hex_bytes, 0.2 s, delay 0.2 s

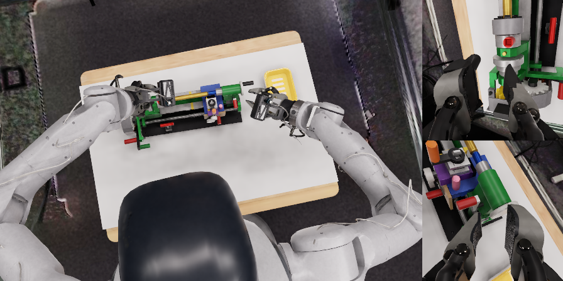R 122 1192 312, -80 44 41, 30 -31 90, 24. L -174 1135 296, 31 88 36, 10 34 -93, 21. Camera 1361, 0 99 15, 100 0 0

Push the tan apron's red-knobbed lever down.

82174E81E732791905CBC6D58227688078BF823D30
